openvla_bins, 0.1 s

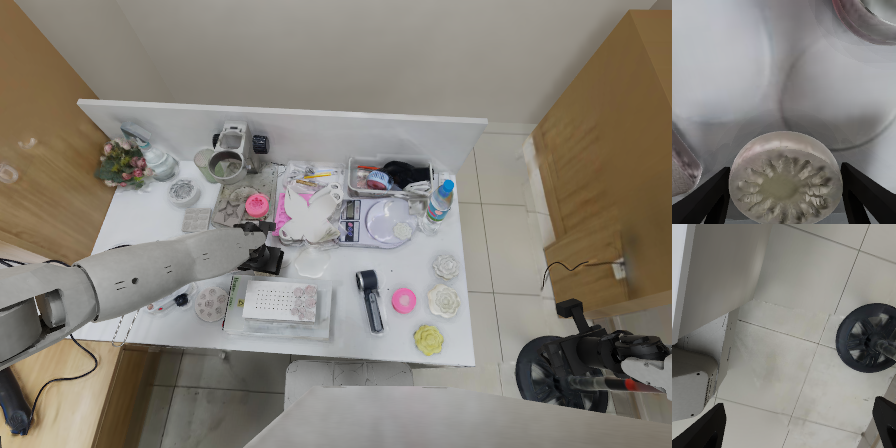R 508 280 754, -4 26 97, 96 -26 11, 89. L -200 121 940, 0 40 92, 99 15 -7, 65. Base. Head 0 66. Camera 936, 1 -40 -92

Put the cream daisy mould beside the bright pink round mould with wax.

128 128 128 128 128 128 254 126 124 120 128 127 128 70 128 128 128 128 128
